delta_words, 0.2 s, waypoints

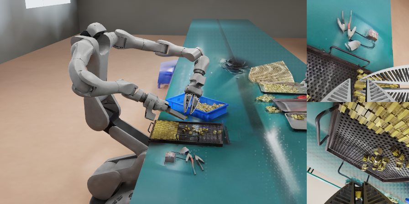R 166 699 1654, 88 47 0, -21 39 90, 11. L 197 670 1675, -29 68 -67, -91 -42 -4, 22. Camera 815, 0 34 94, 100 0 0

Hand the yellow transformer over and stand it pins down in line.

R right 0 tipaway 0 close 6 L left 3 down 3 tipleft 1 open 1
